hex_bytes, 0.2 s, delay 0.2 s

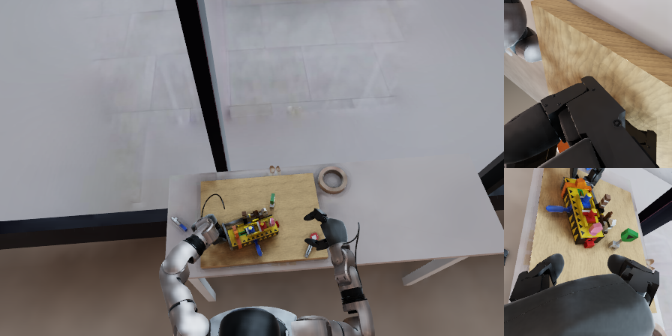R 151 1024 356, -75 60 27, -3 -44 90, 54, tips -14 43 129, -15 106 126, -47 34 57. L -130 1128 359, 65 69 -31, -23 57 79, 22, tips 24 62 120, 28 91 124, 51 33 44. Camera 1173, -2 87 49, 100 2 0

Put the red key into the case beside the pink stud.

78F7D183593373D6D98EB8008008008008008008008008008187BD72A72375993A5DD82379080C81D872814800800800
